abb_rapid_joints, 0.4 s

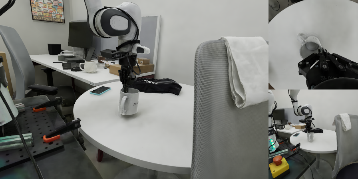R joints 8 17 -9 -144 5 158 5, 455 -13 99, -4 0 -100, 17 99 -1, 6. Camera 71 -529 322, 61 73 -32, 78 -63 6
MoveAbsJ [8.1,17.0,-8.9,-143.6,5.2,158.0,4.7], vmax, fine, tool0;
g_MoveTo 6.1;

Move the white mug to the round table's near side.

MoveAbsJ [7.8,19.3,-7.6,-144.4,6.5,162.9,5.0], vmax, fine, tool0;
g_MoveTo 0.0;
